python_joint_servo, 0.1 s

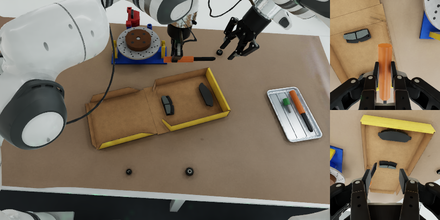R joints -5 13 14 -98 26 104 64, 577 -208 223, -17 43 -88, -89 -44 -4, 49. L joints -32 34 -14 -68 11 100 -139, 572 -27 188, 0 4 -100, 100 9 0, 22. Camera -9 7 837, 49 -1 -87, 4 -100 4
right.servo_j([-0.089, 0.223, 0.238, -1.713, 0.451, 1.808, 1.123])
right.gripper.move(0.049)
left.servo_j([-0.562, 0.589, -0.248, -1.191, 0.190, 1.748, -2.419])
left.gripper.move(0.022)

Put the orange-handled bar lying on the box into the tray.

right.servo_j([-0.047, 0.187, 0.255, -1.755, 0.519, 1.896, 1.326])
right.gripper.move(0.050)
left.gripper.move(0.000)
